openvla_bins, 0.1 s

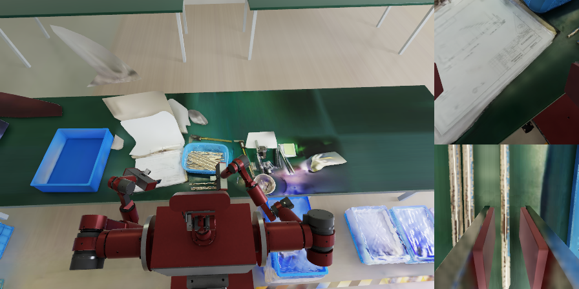R -10 232 1405, -32 39 86, -5 -92 40, 17. L -364 184 1275, 32 5 95, 84 45 -31, 92. Camera 1320, -1 -56 -83

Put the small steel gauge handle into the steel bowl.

128 128 128 128 128 128 60 128 128 128 128 128 128 254
